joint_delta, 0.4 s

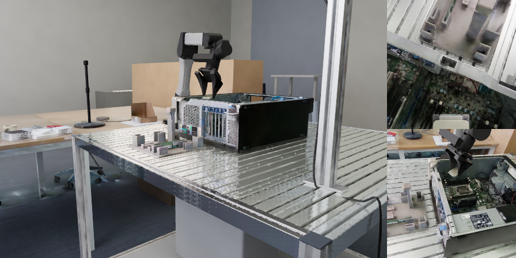R joints 21 104 98 -68 25 53, 364 95 183, 38 -31 -87, -59 -81 3, 42. Camera 1677 -135 283, -98 12 -18, 12 99 0

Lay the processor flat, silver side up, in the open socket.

R599499403494610767495
